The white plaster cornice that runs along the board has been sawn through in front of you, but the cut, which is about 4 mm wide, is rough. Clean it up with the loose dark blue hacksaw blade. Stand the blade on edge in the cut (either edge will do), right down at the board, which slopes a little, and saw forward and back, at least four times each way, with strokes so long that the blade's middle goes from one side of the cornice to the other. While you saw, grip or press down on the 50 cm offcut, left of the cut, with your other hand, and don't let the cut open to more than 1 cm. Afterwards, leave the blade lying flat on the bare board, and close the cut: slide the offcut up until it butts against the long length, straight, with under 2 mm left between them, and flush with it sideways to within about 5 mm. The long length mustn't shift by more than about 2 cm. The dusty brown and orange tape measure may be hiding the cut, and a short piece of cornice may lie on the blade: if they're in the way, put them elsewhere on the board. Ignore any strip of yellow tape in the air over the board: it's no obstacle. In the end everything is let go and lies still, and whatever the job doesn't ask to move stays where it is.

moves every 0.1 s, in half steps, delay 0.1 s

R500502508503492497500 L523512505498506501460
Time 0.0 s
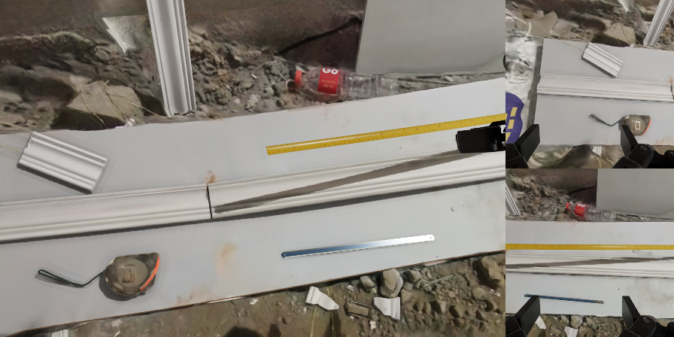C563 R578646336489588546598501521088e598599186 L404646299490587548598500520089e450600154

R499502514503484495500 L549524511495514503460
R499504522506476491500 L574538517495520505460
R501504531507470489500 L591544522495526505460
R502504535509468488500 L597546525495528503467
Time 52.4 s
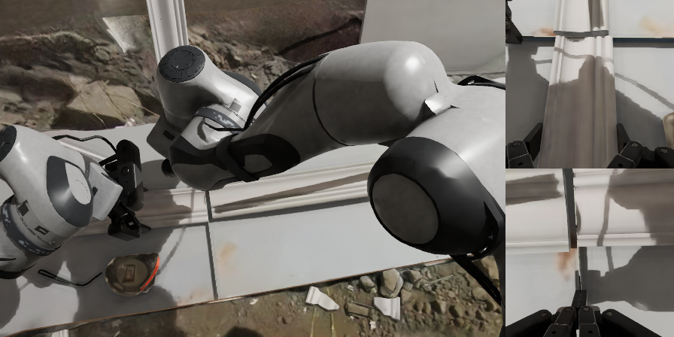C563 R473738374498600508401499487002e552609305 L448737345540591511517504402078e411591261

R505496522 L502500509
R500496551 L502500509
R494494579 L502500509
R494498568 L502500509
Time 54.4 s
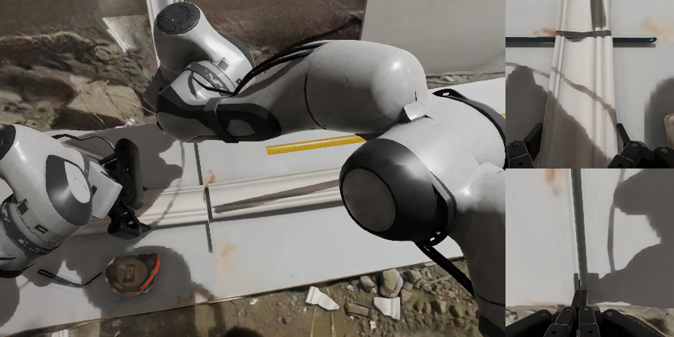C563 R468737396496599510401497487002e549624312 L448737345541591511518504402078e410591261

R538498392501502494498 L503500505
R541498388501502494498 L503500505
R541498386 L503500505
R540498390 L503500505
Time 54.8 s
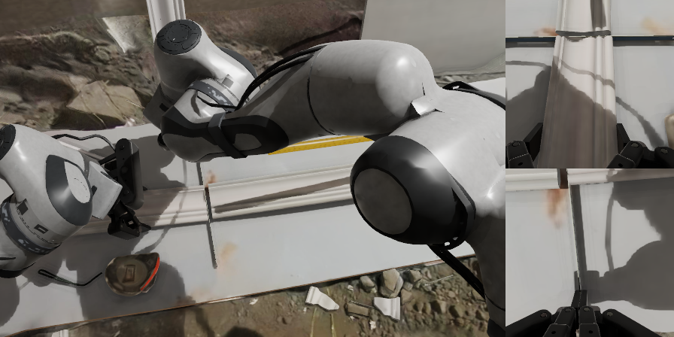C563 R470737388496599511401498487002e551617309 L448737345541591511518504402078e410591261

R539496394 L503500505
R537496404 L503500505
R533496411 L503500505
R529494422 L503500505
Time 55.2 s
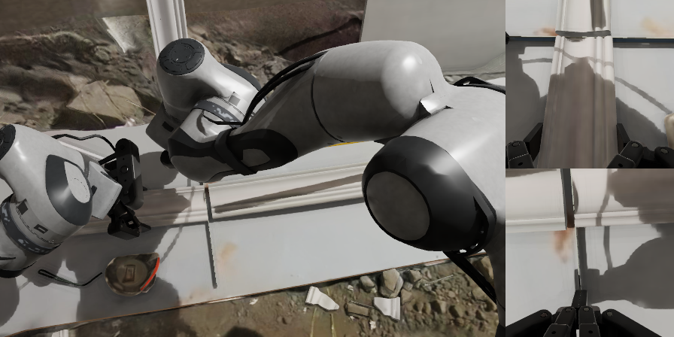C563 R472738380497599511401498487002e552611307 L448737345541591511518504402078e410591261

R526494434 L503500505
R521496454 L503500505
R515498471499500498498 L503500505
R511498498 L503500505
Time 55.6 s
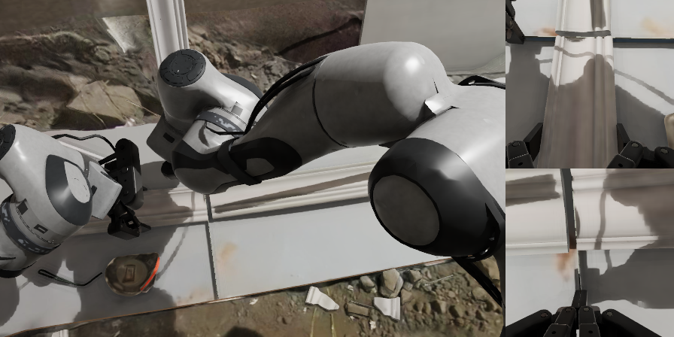C563 R473738374497599510401499487002e552608305 L448737345541591511518504402078e410591261

R506496520 L503500505
R501496549 L503500505
R494494577 L503500505
R494496568 L503500505
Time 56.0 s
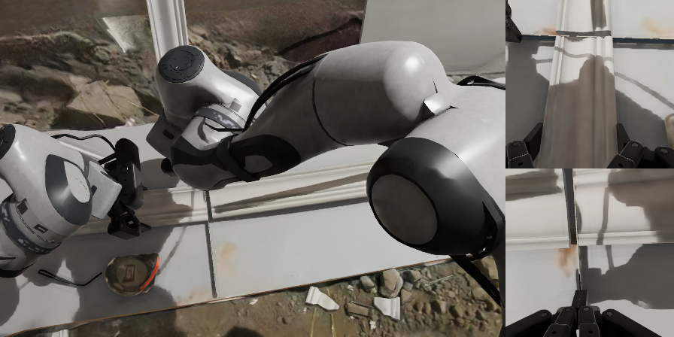C563 R473737377498599510401500488002e552610306 L448737346541591511518504402078e410592261

R492500570 L503500503
R491504564 L503500503
R492504562 L503500503
R493504548 L503500503
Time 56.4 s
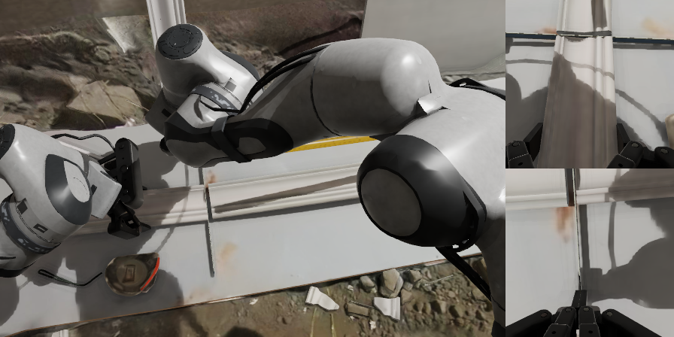C563 R472736386498599510401499488002e551615309 L448737346541591511518503402078e410592261

R494502542 L503500503
R496502536 L503500503
R495500532 L503500503
R496500528 L503500503
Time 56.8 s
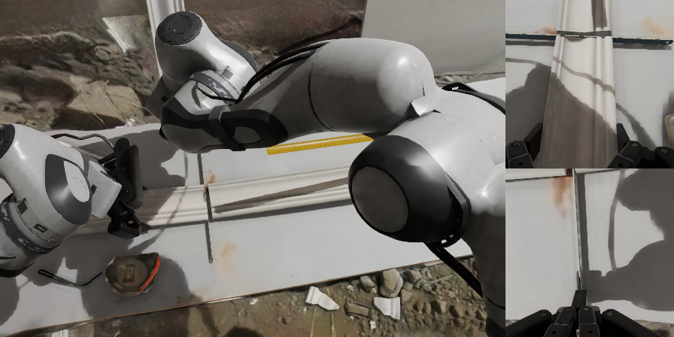C563 R471737393498599510401499488002e550620311 L448737346541591511518503402078e410592261

R496502524 L503500503
R496502518 L503500503
R496502518 L503500503
R498500518 L503500503
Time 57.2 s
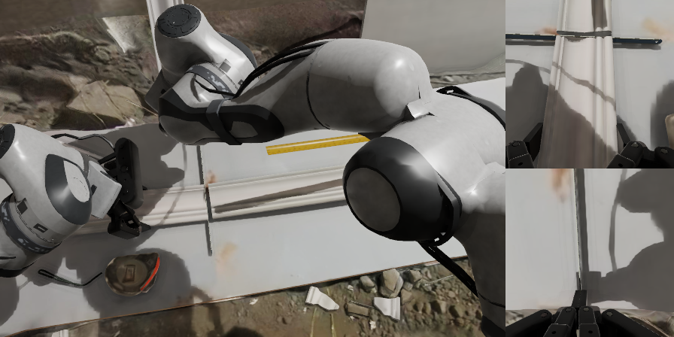C563 R470737396498599510401499488002e550622312 L448737346541591511518503402078e410592261

R498500518 L503500503
R499498514 L503500503
R500500510 L503500503
R499500504 L503500503
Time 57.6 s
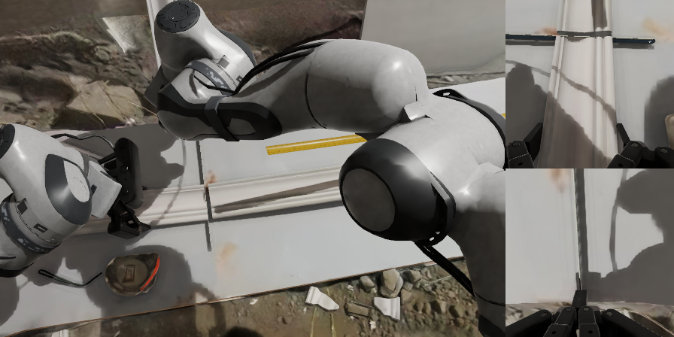C563 R470737398498599510401499488002e549625313 L448737346541591511519503402078e410592261

L503500503
L503500503
L503500503
L503500503
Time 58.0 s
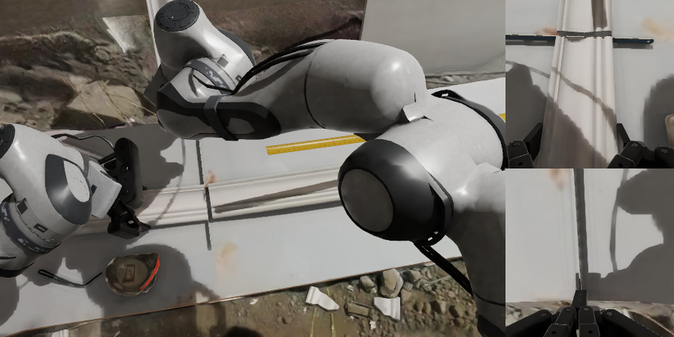C563 R470737398498599510401499488002e549625313 L448737346541591511519503402078e410592261

L503500503
L503500503
L503500503
L503500503
L503500503
L503500503
R505496497502500499498 L505500503
R506494493 L505500503
R510494484504500499499 L505500503
R512494474 L505500503
R516496459 L505500503
R518496443 L505500503
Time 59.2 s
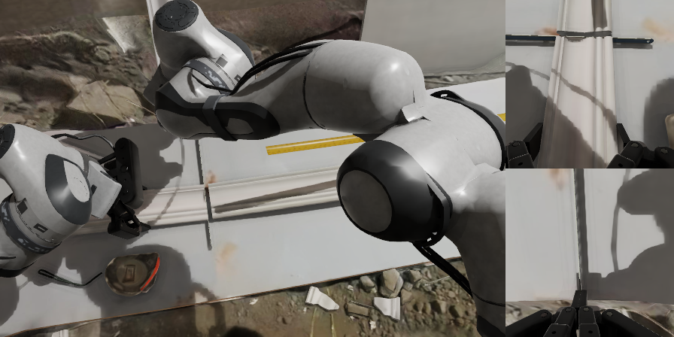C563 R469737398498599510401499487002e549625313 L448737346541591511519503402078e410592261

R522498425 L505500503
R526498414 L505500503
R532498409505502497498 L505500503
R534498401 L505500503
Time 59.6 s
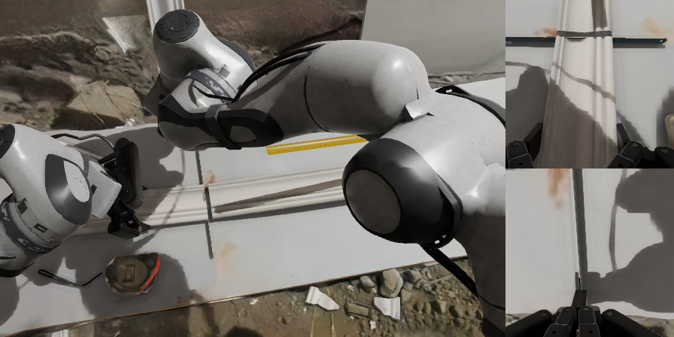C563 R469737393497599511401499486002e549620311 L448737346541591511519503402078e410592261

R534496399 L505500503
R534496397 L505500503
R534496399 L505500503
R533496405 L505500503
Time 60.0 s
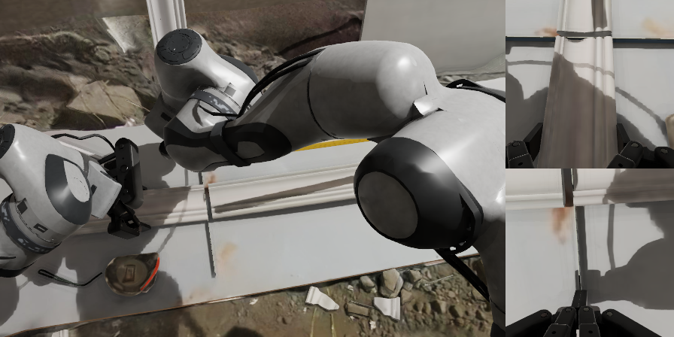C563 R471737384497599511401499486002e551614308 L448737346541591511519503402078e410592261

R530496415 L505500503
R529496422 L505500503
R526494434 L505500503
R521494445 L505500503
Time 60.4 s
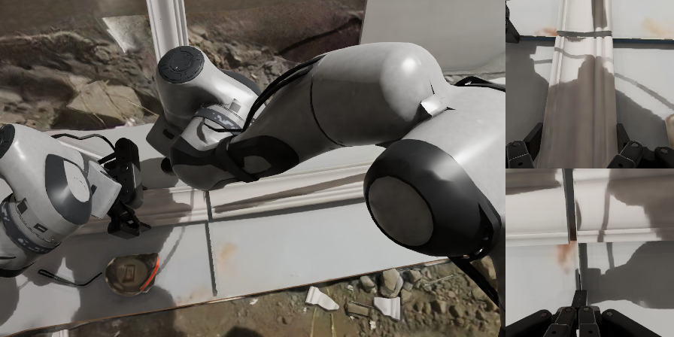C563 R473738376498599511401499487002e552609305 L448737346541591511519503402078e410592261

R515496462 L505500503
R509498480500500500499 L505500503
R505498505 L505500503
R500498527 L505500503
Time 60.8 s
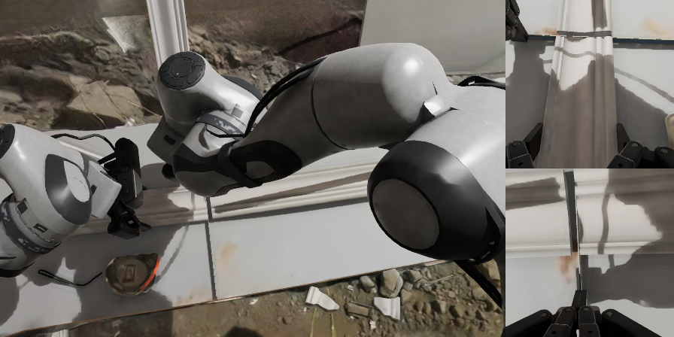C563 R474738374498599511401500487002e552608304 L448737346541591511519503402078e410592261

R495496556 L505500503
R487498581 L505500503
R488502569 L505500503
R485506574 L505500503
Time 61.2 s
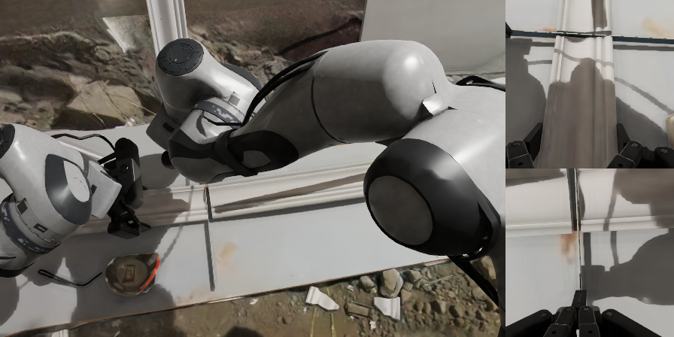C563 R473736380499599511401500488002e552610306 L448737346541591511519503402078e410592261

R484510578 L505500503
R485510562 L505500503
R485510564502498500499 L505500503
R485510564 L505500503
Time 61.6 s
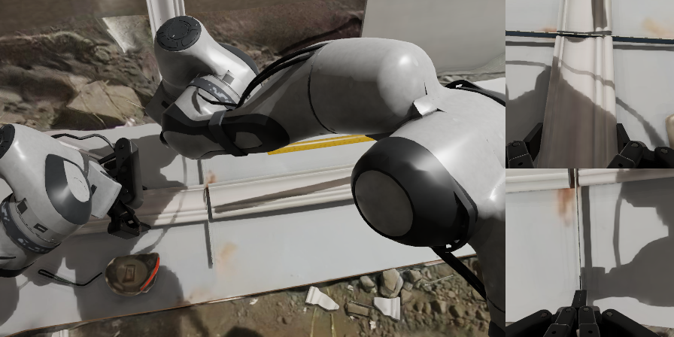C563 R472736391499599511401500488002e550617309 L448737346541591511519503402078e410592261

R487508556 L505500503
R487506548 L505500503
R491504529 L505500503
R495502511 L505500503
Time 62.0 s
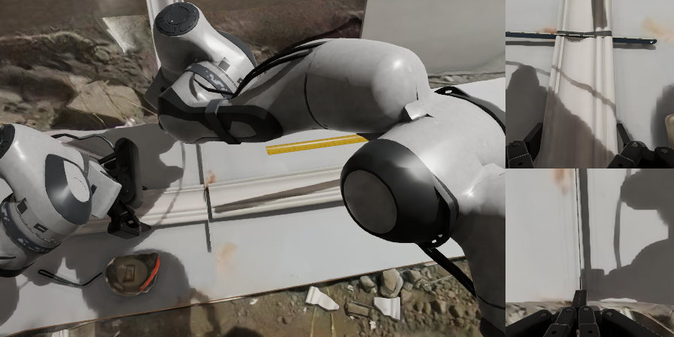C563 R471736397499599512401500488002e549622312 L448737346541591511519503402078e410592261

R502502492504498501499 L505500503
R505502479 L505500503
R509502463 L505500503
R512502447 L505500503
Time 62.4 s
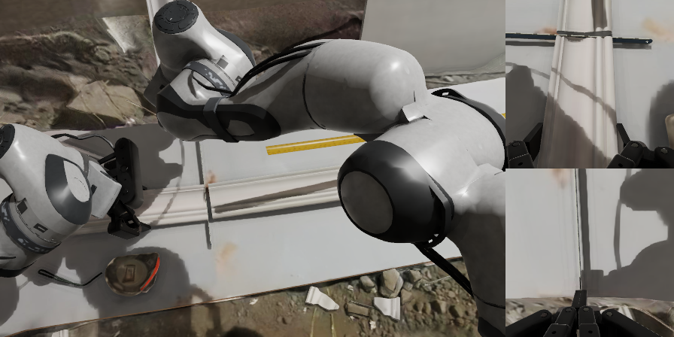C563 R470736399498599512401500487002e549624312 L448737346541591511519503402078e410592261

R519502428 L505500503
R524502415 L505500503
R530498406 L505500503
R534498399 L505500503
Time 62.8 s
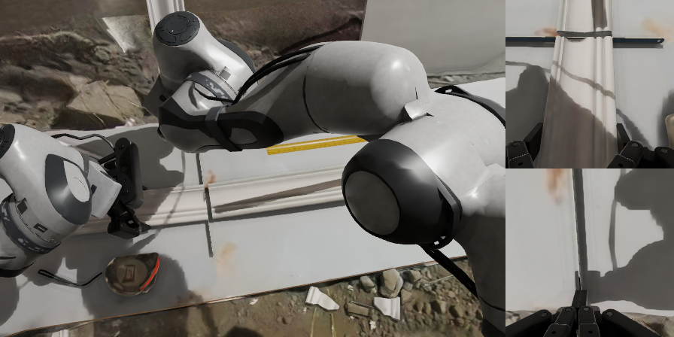C563 R469737394497599513401499486002e549620311 L448737346541591511519503402078e410592261

R535498395 L505500503
R535498395 L505500503
R534496397 L505500503
R534496401 L505500503
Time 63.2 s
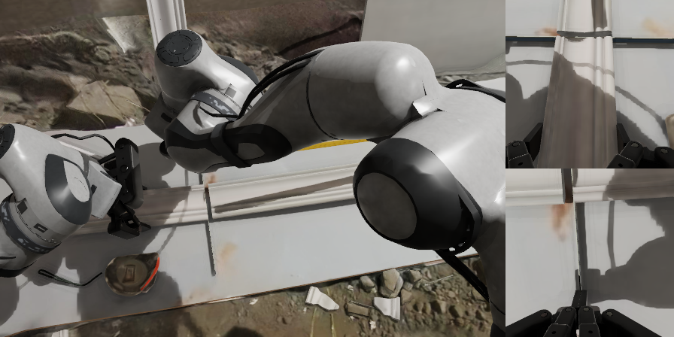C563 R471737384497599513401499486002e551614308 L448737346541591511519503402078e410592261

R529496410 L505500503
R527496418 L505500503
R524496432 L505500503
R522496441504502499499 L505500503
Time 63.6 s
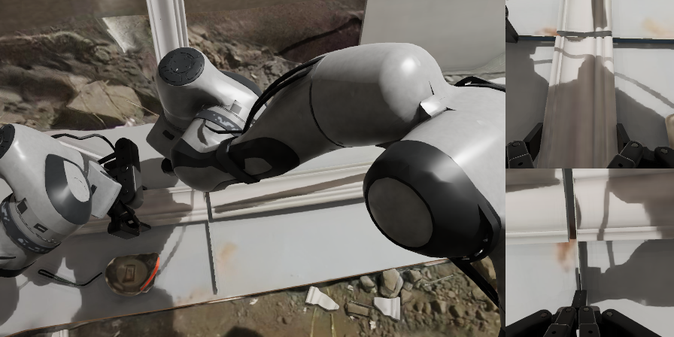C563 R473738376498599512401499487002e552609305 L448737346541591511519503402078e410592261

R519482453504500499498 L505500503
R517470461502498499499 L505500503
R518458467502496500499 L505500503
R517452471500494500499 L505500503
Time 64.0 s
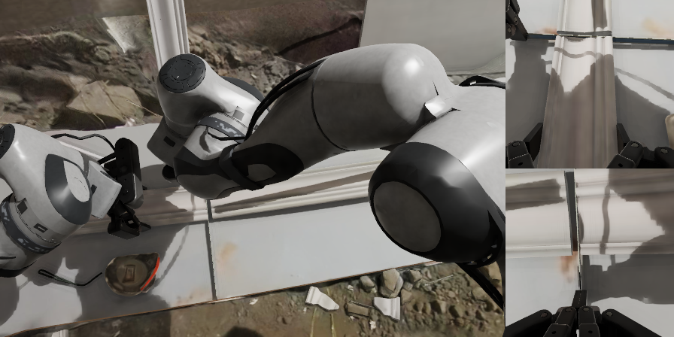C563 R474737373498599513401500487002e552606303 L448737346541591511519503402078e410592261

R517454471498494500499 L505500503
R521458474496494499499 L505500503
R524464475496494499499 L505500503
R526468477496494499499 L505500503
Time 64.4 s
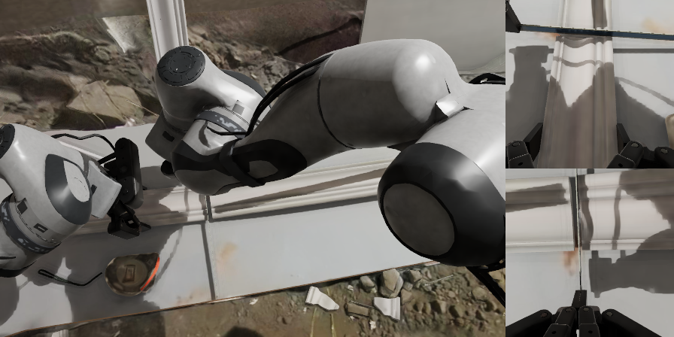C563 R474732373498599513401499486002e554604302 L448737346541591511519503402078e410592261

R530472476495494497499 L505500503
R534476477495494497499 L505500503
R536476480495494497499 L505500503
R532482479497494497499 L505500503
